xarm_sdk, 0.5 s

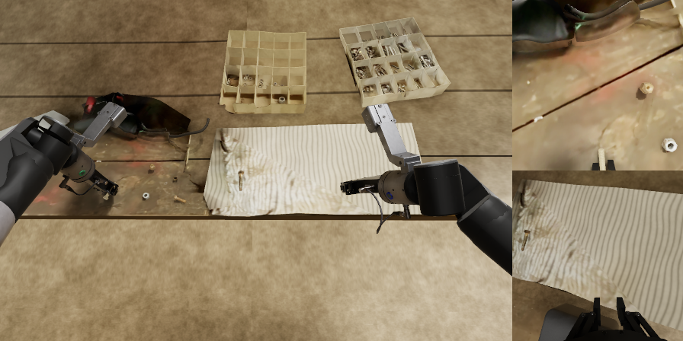R 505 -185 111, 40 28 -87, 24 -95 -20, 20. L 541 363 3, 9 -4 -99, -42 -91 -1, 11. Camera 156 -7 858, 46 2 -89, 1 -100 -2
right.set_servo_cartesian([505.4, -185.1, 110.9, -167.3, -26.5, 8.6])
right.set_gripper_position(238)
left.set_servo_cartesian([541.2, 362.6, 3.4, -179.6, -5.8, -25.0])
left.set_gripper_position(132)

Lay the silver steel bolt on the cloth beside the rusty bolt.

right.set_servo_cartesian([505.5, -185.2, 110.9, -167.4, -26.5, 8.7])
right.set_gripper_position(236)
left.set_servo_cartesian([542.9, 349.5, 29.1, -179.2, -6.4, -30.4])
left.set_gripper_position(46)
